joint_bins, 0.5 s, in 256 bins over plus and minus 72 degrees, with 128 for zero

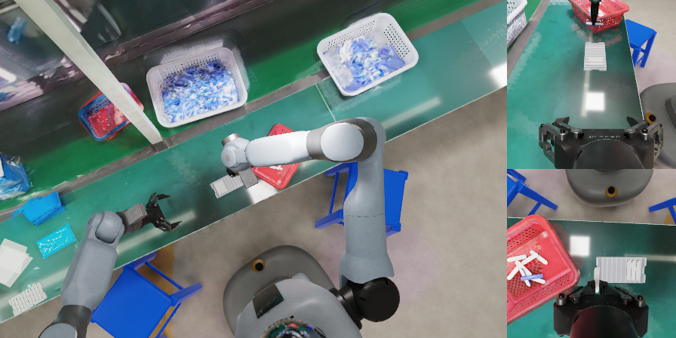R joints -126 -65 68 95 -2 22 -42, 480 -150 78, 6 -1 -100, 11 99 0, 8. L joints -33 -47 96 -77 -53 0 49, 499 123 50, -5 -57 -82, -100 9 0, 103. Camera 229 -44 1303, 19 -12 -98, -55 -84 0

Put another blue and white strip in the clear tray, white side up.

116 114 132 125 126 108 130 5 128 128 128 128 128 128 128 255
